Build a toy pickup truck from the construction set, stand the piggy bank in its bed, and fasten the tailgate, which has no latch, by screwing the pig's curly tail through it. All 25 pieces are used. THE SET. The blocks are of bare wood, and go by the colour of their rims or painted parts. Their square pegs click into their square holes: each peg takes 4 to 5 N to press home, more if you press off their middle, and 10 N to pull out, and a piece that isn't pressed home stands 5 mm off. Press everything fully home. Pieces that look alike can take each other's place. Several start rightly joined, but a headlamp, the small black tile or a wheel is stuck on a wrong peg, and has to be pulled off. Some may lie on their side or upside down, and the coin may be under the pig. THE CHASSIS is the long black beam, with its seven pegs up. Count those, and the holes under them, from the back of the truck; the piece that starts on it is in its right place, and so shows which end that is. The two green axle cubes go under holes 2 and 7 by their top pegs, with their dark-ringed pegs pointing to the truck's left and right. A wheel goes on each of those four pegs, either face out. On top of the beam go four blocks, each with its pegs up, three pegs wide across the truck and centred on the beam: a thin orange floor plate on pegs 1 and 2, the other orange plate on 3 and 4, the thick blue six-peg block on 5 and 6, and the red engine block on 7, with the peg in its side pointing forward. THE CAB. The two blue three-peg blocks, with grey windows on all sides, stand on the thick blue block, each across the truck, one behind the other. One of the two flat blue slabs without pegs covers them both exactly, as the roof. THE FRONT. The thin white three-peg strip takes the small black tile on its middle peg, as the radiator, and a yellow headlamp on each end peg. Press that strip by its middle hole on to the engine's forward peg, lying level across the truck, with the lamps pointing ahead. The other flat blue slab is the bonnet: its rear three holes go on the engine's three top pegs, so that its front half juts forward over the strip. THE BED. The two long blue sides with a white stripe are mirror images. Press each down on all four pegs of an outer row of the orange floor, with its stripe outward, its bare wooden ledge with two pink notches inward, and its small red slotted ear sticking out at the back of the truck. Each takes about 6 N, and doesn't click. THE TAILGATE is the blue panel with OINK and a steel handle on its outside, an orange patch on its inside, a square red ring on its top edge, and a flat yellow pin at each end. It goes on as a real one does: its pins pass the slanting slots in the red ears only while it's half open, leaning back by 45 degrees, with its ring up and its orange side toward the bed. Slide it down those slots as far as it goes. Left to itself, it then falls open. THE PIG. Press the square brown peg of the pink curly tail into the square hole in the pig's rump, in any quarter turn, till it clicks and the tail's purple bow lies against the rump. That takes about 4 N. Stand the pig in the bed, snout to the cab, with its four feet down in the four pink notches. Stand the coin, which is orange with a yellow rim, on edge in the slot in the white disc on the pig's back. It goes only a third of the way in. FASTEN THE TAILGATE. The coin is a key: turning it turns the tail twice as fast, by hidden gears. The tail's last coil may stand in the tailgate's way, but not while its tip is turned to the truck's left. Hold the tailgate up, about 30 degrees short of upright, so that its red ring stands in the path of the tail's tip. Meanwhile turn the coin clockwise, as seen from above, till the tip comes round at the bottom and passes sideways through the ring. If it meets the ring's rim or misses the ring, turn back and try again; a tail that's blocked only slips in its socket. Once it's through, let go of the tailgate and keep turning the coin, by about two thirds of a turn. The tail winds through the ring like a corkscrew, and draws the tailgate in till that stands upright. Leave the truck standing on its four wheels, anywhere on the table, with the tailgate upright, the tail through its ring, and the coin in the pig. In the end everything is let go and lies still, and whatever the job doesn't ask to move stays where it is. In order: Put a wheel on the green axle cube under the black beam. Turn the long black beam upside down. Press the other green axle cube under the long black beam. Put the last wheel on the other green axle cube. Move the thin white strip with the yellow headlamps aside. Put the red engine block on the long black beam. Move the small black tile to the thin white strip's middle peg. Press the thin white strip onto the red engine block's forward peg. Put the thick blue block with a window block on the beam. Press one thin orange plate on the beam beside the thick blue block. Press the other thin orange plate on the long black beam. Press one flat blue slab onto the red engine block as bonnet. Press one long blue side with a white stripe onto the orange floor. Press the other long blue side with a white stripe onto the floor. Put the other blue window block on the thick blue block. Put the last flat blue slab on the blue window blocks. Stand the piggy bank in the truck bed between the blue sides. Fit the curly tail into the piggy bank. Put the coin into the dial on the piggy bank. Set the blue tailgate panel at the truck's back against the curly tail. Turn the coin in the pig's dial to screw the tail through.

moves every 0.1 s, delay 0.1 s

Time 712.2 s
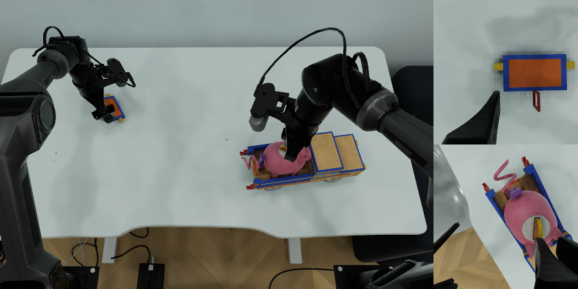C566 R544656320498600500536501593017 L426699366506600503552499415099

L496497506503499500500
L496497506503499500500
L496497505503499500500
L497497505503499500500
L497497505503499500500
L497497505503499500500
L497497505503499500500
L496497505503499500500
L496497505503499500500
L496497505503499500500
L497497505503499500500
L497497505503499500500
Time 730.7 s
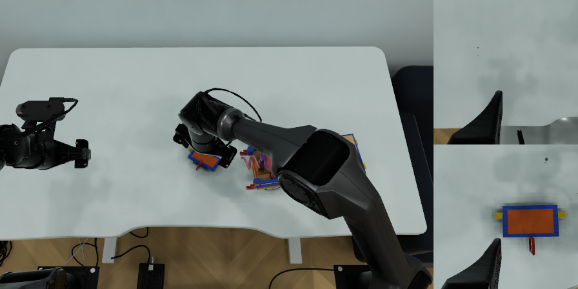C566 R495694329501600505588502452099 L426662315498593537600501503094

R494510499501500499500
R494509499
R494508499
R496505499
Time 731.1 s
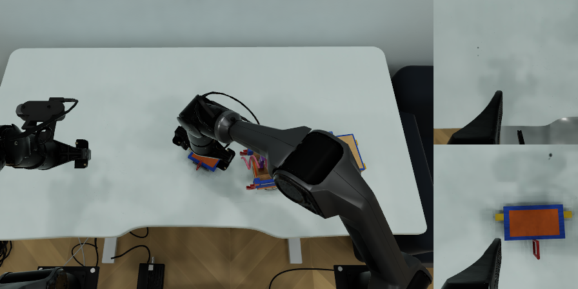C566 R494696328501600504587501451099 L426662315498593537600501503094

R496503500
R497501500
R497501500
R497501500
R497501500
R498501500
R498501500
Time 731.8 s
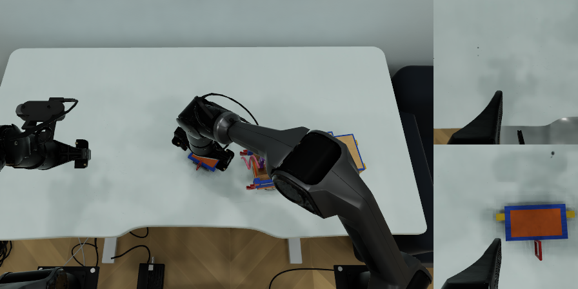C566 R494697328501600505587501451099 L426662315498593537600501503094

R498501500
R498501500
R498501500
hold
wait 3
